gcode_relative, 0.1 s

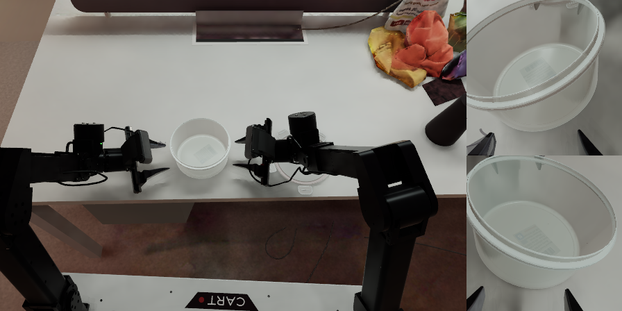R 396 -33 51, 15 90 -42, 97 -4 25, 59. L 373 168 50, 34 -84 -42, -94 -26 -23, 61. Camera -35 -19 793, 50 0 -87, 4 -100 2

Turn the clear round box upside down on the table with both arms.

T1 G91 G1 X0.3 Y5.6 Z-2.1 A0.2 B-0.1 C-0.1 S59.9
T2 G91 G1 X1.4 Y-5.7 Z-2.6 A-0.1 B0.0 C-0.3 S60.3
